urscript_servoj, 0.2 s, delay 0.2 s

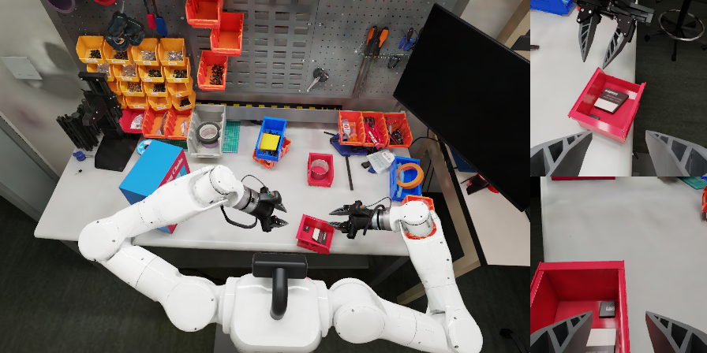R joints -125 -19 135 -114 45 26 72, 341 -216 119, 26 78 -57, 95 -32 0, 36. L joints -20 -27 -9 -127 -89 56 -32, 285 -29 231, 5 -70 -71, -100 -7 0, 37. Camera -161 41 1122, 56 0 -83, 3 -100 3
servoj([-2.1887, -0.3243, 2.3546, -1.9948, 0.7789, 0.4511, 1.2618]) # right
rq_move(138) # right
servoj([-0.3533, -0.4706, -0.1510, -2.2207, -1.5604, 0.9720, -0.5598]) # left
rq_move(137) # left

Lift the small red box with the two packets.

servoj([-2.1998, -0.2727, 2.2034, -1.9864, 0.8025, 0.3387, 1.1359]) # right
rq_move(141) # right
rq_move(140) # left
